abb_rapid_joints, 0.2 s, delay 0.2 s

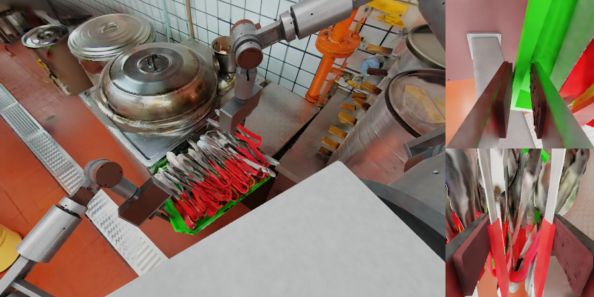R joints 13 65 -31 -94 94 63 46, 453 -316 186, 11 -2 -99, 34 -94 6, 42. L joints -116 -97 146 -75 -51 90 -63, 351 20 -3, -41 -37 -83, 18 -93 33, 12. Torso joints 140. Base. Head -30 56. Camera 53 -30 764, 50 -28 -82, -49 -87 0
T_ROB_R: MoveAbsJ [12.9,64.9,-30.7,-94.4,94.0,62.9,46.3], vmax, fine, tool0;
T_ROB_R: g_MoveTo 41.5;
T_ROB_L: MoveAbsJ [-115.7,-96.9,145.9,-74.8,-50.9,89.6,-63.3], vmax, fine, tool0;
T_ROB_L: g_MoveTo 12.4;
Set_torso [140.1];
Set_base [0.0,0.0,0.0];
Set_head [-29.9,55.9];

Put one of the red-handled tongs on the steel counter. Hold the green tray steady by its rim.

T_ROB_R: MoveAbsJ [15.9,61.6,-29.9,-93.0,97.2,65.4,40.9], vmax, fine, tool0;
T_ROB_R: g_MoveTo 0.0;
T_ROB_L: MoveAbsJ [-115.7,-96.9,145.9,-74.8,-50.9,89.6,-63.4], vmax, fine, tool0;
T_ROB_L: g_MoveTo 0.0;
Set_base [-0.1,-0.1,0.0];
